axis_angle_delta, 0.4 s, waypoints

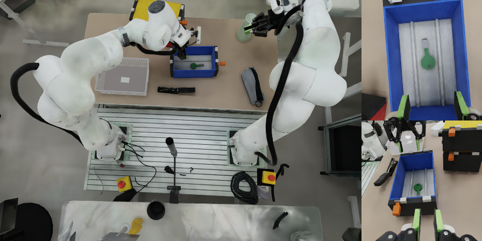R 506 -328 247, -10 89 -44, 99 4 -15, 17. L 417 -29 168, 2 -34 -94, -100 -6 0, 56. Camera -173 -29 1164, 22 1 -98, 4 -100 0

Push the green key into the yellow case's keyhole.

right position: 7.2 -6.2 0.3; rotation: 0.92 -0.34 -0.20 6.6; gripper: 4.8
left position: 0.1 0.1 -0.1; rotation: -0.16 0.01 0.99 0.2; gripper: 5.6
